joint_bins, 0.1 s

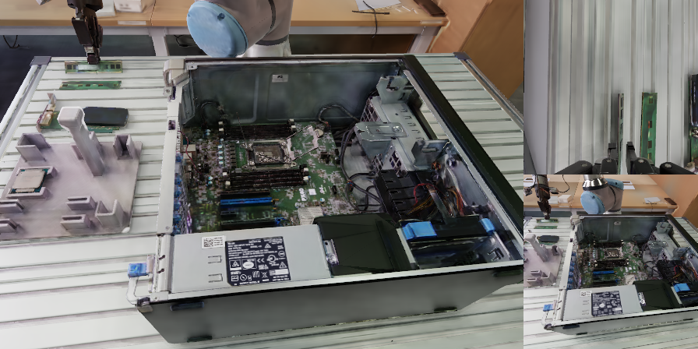R joints -39 -78 129 -117 -64 -45, -15 -413 27, 57 0 -82, 82 0 57, 12. Camera 741 -125 493, -62 13 -78, 12 99 7

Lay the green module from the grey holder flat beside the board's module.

127 128 127 129 128 127 35
